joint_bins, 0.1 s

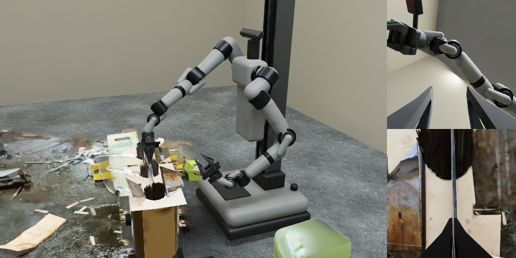R joints -53 -21 -45 -30 -12 32 -54, 555 131 114, 5 37 -93, 99 -16 0, 2. L joints 36 27 -6 -98 91 7 -86, 328 162 111, 61 -23 76, -73 20 65, 38. Camera 925 1694 854, -33 -88 -34, -94 35 0

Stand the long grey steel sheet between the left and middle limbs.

129 128 129 128 125 127 128 0 128 128 128 128 128 128 128 107
